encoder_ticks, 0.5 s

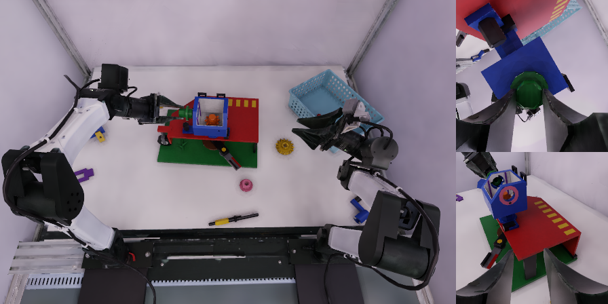R joints -17 76 25 78 -75 26, 299 -224 251, 50 85 13, 86 -51 1, 33. L joints -5 99 77 -39 45 -91, 376 124 212, 29 -74 -60, 86 -7 50, 26. Camera -89 -10 837, 47 -2 -88, -2 -100 1
1852,2912,2335,2936,1193,2347,33,1987,3170,2924,1607,2559,1016,26

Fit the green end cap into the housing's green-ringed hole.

1852,2912,2335,2936,1193,2347,32,1986,3170,2921,1618,2570,1008,0
